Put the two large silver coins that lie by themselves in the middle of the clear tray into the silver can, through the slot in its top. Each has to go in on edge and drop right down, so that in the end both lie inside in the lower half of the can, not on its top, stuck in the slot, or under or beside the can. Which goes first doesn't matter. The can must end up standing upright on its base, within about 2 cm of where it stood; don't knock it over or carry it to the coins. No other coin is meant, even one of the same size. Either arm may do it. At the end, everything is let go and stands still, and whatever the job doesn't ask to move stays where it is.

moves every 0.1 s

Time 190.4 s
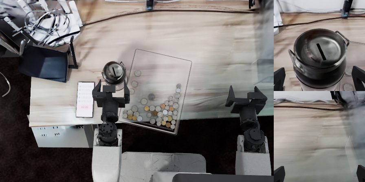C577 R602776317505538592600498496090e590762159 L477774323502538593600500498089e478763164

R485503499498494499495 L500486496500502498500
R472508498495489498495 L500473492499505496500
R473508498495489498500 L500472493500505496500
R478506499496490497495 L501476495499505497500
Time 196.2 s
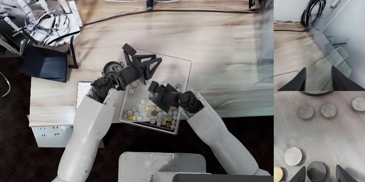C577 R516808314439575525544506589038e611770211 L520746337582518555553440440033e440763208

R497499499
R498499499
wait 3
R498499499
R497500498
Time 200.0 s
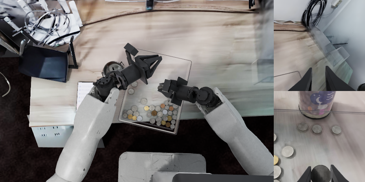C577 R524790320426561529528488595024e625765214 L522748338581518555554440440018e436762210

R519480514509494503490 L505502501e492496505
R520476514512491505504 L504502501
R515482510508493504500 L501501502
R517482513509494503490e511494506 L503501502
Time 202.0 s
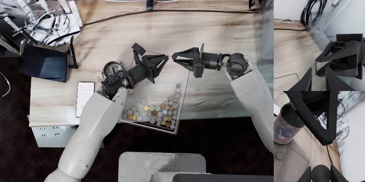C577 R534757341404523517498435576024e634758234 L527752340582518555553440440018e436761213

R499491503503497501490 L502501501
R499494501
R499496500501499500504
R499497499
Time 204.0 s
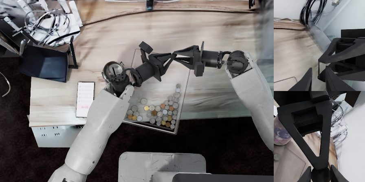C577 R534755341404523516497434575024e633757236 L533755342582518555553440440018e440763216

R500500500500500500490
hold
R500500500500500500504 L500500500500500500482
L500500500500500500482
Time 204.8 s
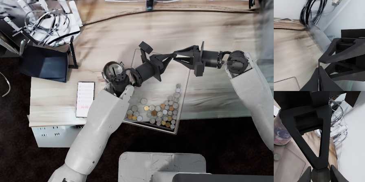C577 R534755341404523516497434575024e633757236 L533755342582518555553440440001e441763216

R500500500500500500514
R500500500500500500511
R500500500500500500507
hold
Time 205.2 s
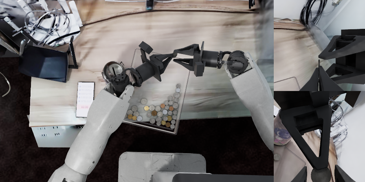C577 R534755341404523516497434575034e634758235 L533755342582518555553440440001e440763216

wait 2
R505510500497503499500 L486497496499496503499
R510520499493505498500 L472494491497492505499
R509520498494504498500 L476494488498494504499
R497521489491506496500 L479503488496493506499
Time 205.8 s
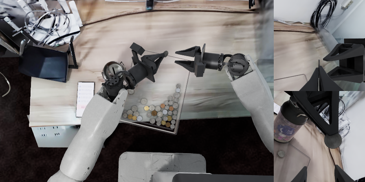C577 R536760341406526520500439579034e634758232 L524753341574524563563444447001e438762211

R488523484488510495500 L479506490494489508499
R481524476487510495500 L477502489495487508499
R480527475486510495500 L478501489496487508499
R480525477486510496500 L478503489495487508499
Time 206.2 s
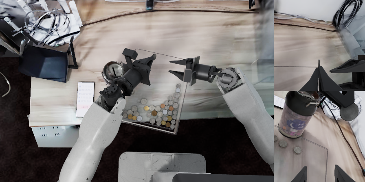C577 R530770334412538528509455589034e632761225 L514754339557537573579450464001e439763204

R481522478486510496500 L477503490495487508499e499499486
R481522478486510495500 L477502491495487508499e496498490
R480523478487510495500 L475500491495487509499
R480523478487511496500 L476501491495487509499
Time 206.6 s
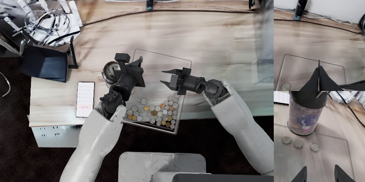C577 R524779327420550533521472594034e626765218 L502755337534548580591461485001e440763200

R480523477487511496500 L478501491495487508499
R480523476486510496500 L478501491496487508499e502501495
R480522477486510496500 L476501491496486509499e502500497
R481521479487511495500 L474501492496487510499
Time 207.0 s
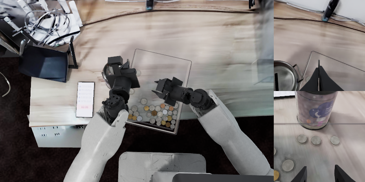C577 R517788318429561534535489593034e617768212 L491755334510556582596473507001e443764198

R480522478487510495500 L477501492495487509499
R479522477487510496500 L478501492495487508499
R481520480488509496500 L480500493496488507499
R486514486492506498500 L488500496498492504499e537510494
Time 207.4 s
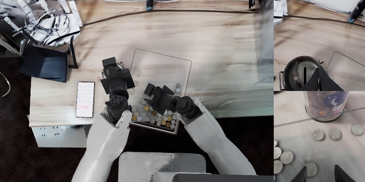C577 R509795311437570532546502589034e607771206 L481755332488560579596486525001e451767197

R492514492495503499500e479503486 L495507497499496501499
R497516497497503499500e482502487 L499516496498498500499
R498518496497503499500 L496517496e514502489
R495515493 L496514498499499502499e519503490
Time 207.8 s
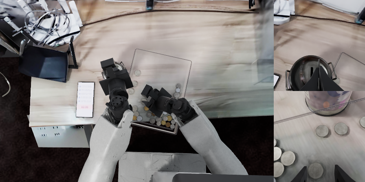C577 R508801309439573531550505587034e601771202 L479759332484560578595488529001e458768194

R496511496 L501513497
R497509498499501499500 L501511497498499500499
R498509498e487501492 L498509498e513502494
R497509497e486501490 L498508499e516502493
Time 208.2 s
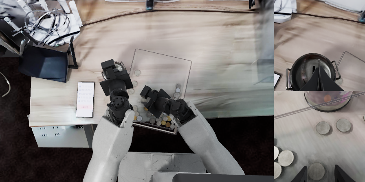C577 R508804310440574532551504586034e598772201 L479762332482561577595489530001e462769192

R495509495498501500500 L500510497499499500499
R496507495 L500509497
R498504498 L499505498
R499502499 L499502499e507501497
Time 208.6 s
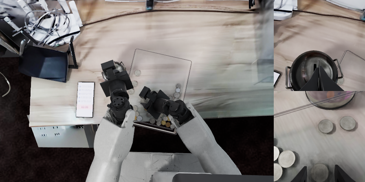C577 R507806309440574531551506586034e596772199 L479764332481561577594490531001e465769191

L499502499e507501497
L501503498
L500502498
hold
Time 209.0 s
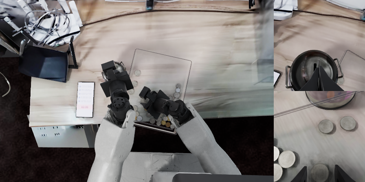C577 R507806309440574531551506586034e596772199 L479764331481561577594490531001e467769190

hold
hold
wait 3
L500503500
L499506500
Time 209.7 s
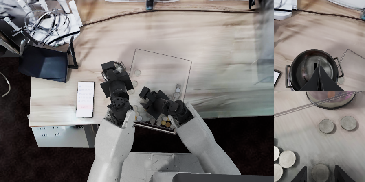C577 R507806308440574531551506586034e596772199 L479765331482562577595490531001e467769190

L499508499
L498508499e509500495
L498504500e510501496
L500502500
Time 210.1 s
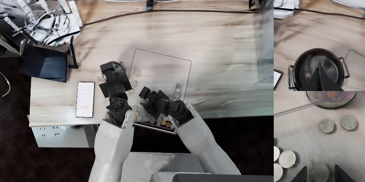C577 R507806308440574531551506586034e596772199 L478767331481561577594490531001e468769188

hold
hold
hold
L502503500
L502506499
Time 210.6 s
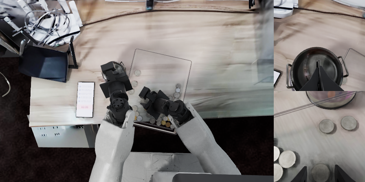C577 R507806308440574531551506586034e596772199 L478768331481561577594490531001e469769188

L501505499
L499502499e506500497
Le507500498
hold
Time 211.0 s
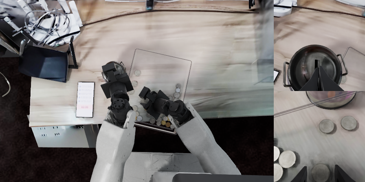C577 R507806308440574531551506586034e596772199 L479768331482561577595489531001e470769187

hold
hold
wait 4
L500503500
L498505499
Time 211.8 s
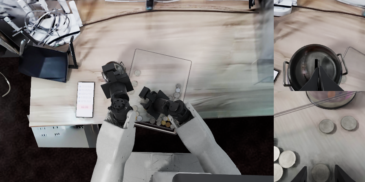C577 R507806308440574531551506586034e596772199 L479769331482562577595489531001e470769187

L498504499
L498502500
hold
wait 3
L500502501
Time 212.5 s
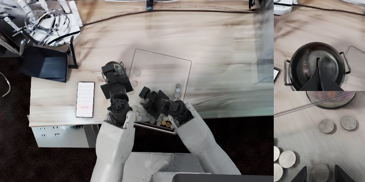C577 R507806308440574531551506586034e596772199 L479770330482562577594489531001e470769187

L500505500
L501504500
L500502500
L500502499
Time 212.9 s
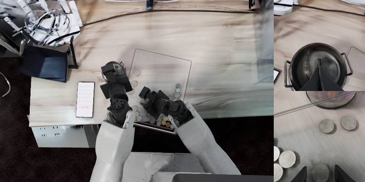C577 R507806308440574531551506586034e596772199 L478771331481561577594489531001e469769186

L501502499
L501502499
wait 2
R499502500 L500501499500500500514
R499505500 L500501499500500500511
R499504499 L500501499499500500507
L499502499
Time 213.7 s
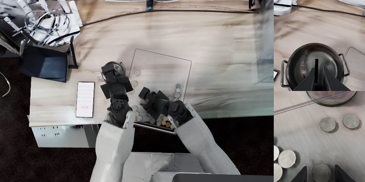C577 R507807308440574530551506586034e596772199 L479771331482561577594489531011e469769186

hold
R500500500 L500500500
hold
L500499500
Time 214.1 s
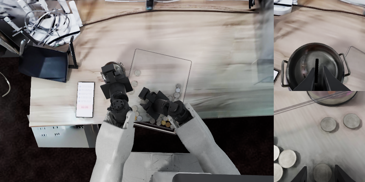C577 R507808308440574530551506586034e596772199 L478771331482561577595489531011e469769186

L500498501
L501497501
L501497501
L501497501
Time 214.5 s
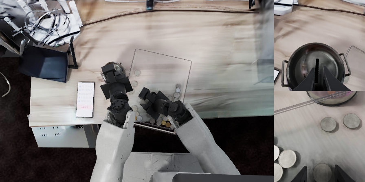C577 R507808308440574530551506586034e596772199 L478771330481562576595490531011e469769187

L501497501
L501497501
R500502500 L501497501
R500505501 L501498501
R500506501 L501498501
R500506501
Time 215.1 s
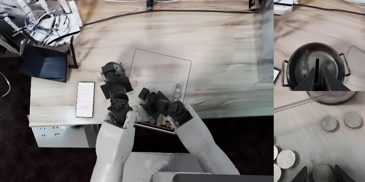C577 R506809308440574531551506586034e595772199 L478771330481562576595490531011e470769187

R501505501e491500495
R501506500e489500494
R501506499
R500500500500500500500
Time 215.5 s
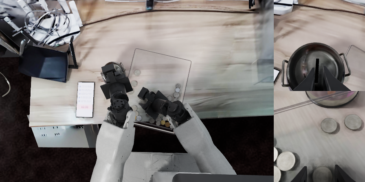C577 R505809308439573531551506586034e592772197 L478771330481562576595490531011e470769187

R500500500
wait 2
R503501500
R504501499
R504501499
R503501499
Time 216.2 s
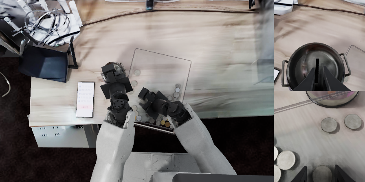C577 R506809308439573531551506586034e592772197 L478771330481562576595490531011e470769187

R502502499
R502501500
R502501500
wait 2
R501501500500500500482
R501501500500500500482
R501500501500501500492
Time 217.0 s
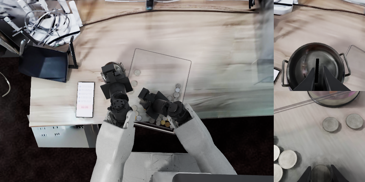C577 R506809308439573531550506586024e593772197 L478771330481562576595490531011e470769187

R501500501500501499493
R501501500500500499493
R500501500500500500493
R503481504503498501490 L504482501502503498500
R506461507505496502490 L508464502502506496500
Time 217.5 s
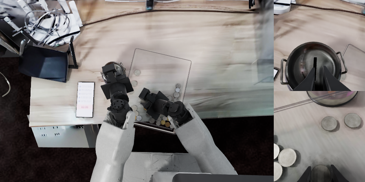C577 R507806308439573531550505587024e594772197 L480768330485562577595488528011e469769187

R513459513509493503490 L515466505504510494500
R516464521513490505504 L520479508506512492500
R519472521514489505500e523498514 L522493506505514491500
R521476520513490504490e522497512 L520496504504514492500e455492502
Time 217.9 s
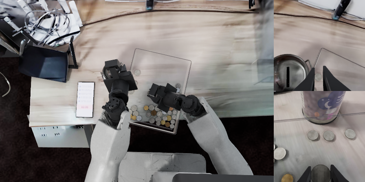C577 R514793315431564534538492592024e604771202 L489758333507557582596473510011e463769190

R517474518513490504490 L520496504504514492500e448489505
R514472515513488505490 L520495505505516492500e447488508
R516471519514489505504 L519493506505516492500
R520472521513490505500 L518493506505514493500
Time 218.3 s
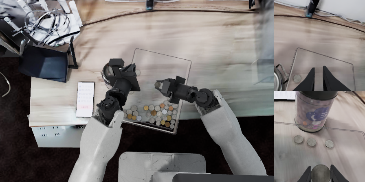C577 R521783322422552534525477594024e612769208 L498757334533549581591461487011e447765193

R516473519513489505490 L521493506505513492505e465488514
R512473518513489505490 L521494506505514491505e463487517
R511474518513489505490 L519494507505515492500
R510473519513489505490 L515494509505513493500
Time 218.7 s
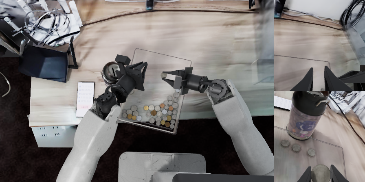C577 R526773328413540530513460591024e619767215 L509754335555538574580450466015e436761198

R510473520513490504490 L519493508505513492500
R510473520513490504490 L522493506505514491500e483493522
R510472519513489505490 L520494507505514491500e485493523
R509475518512490505490 L516494508505513493500
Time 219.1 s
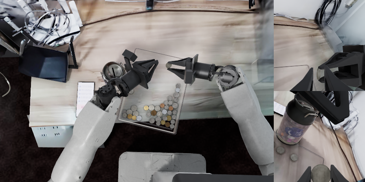C577 R530763335407530523503445583024e622765224 L519752336575525562563442448015e432759206

R506482512508494503490 L508496508503507496500
R503487507505496502490 L509498508502503498500
R502490505505496502490 L513502506501503499500
R502491504504496502490 L515504505501503499500
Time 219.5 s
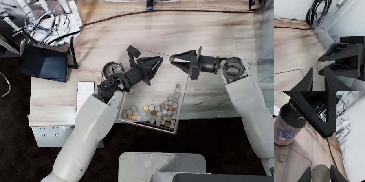C577 R532758339405525520500438579024e623764228 L524752338579521557557441443015e432760211

R502494504503496501490 L510501507
R501491504503497501490 L507500506501501499500
R501491503503498501490 L506500505
R501493502502498501490 L506500504501501499500
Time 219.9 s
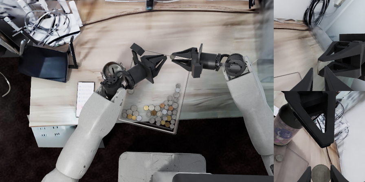C577 R533756340405524518499436576024e624763231 L526752340580519556555440442015e434760213

R501495502502497501490 L508501503
R501494503502497501490 L507502504501501500500
R501494503 L504500504
R500495501 L501499503
